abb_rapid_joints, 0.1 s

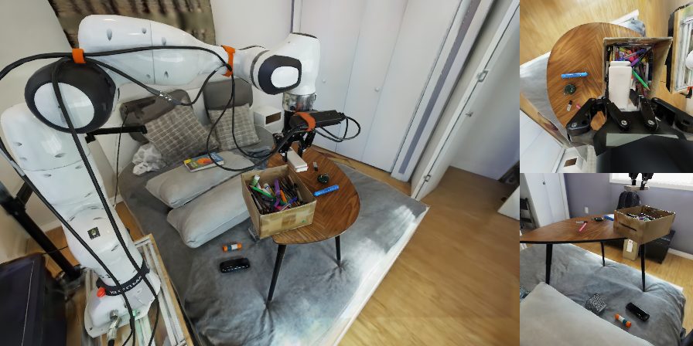R joints 9 4 -21 -98 3 102 -84, 576 -104 208, 2 2 -100, -96 28 -1, 47. Camera 135 -536 575, 47 66 -58, 81 -58 0
MoveAbsJ [9.4,4.3,-21.3,-97.7,3.5,101.6,-84.3], vmax, fine, tool0;
g_MoveTo 46.8;

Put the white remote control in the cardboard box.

MoveAbsJ [10.1,3.8,-20.4,-109.3,2.8,112.0,-82.5], vmax, fine, tool0;
g_MoveTo 7.0;
